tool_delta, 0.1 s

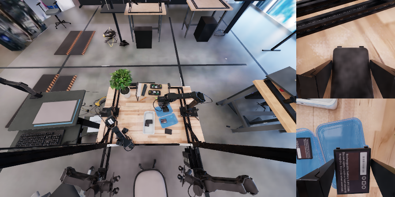R 165 893 337, -13 99 3, -9 -4 99, 50. L -325 1040 41, -60 76 24, 37 0 93, 57. Camera 1051, -1 90 44, 100 1 0

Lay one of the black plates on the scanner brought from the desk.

R526557472498499508490 L500500500500500500491
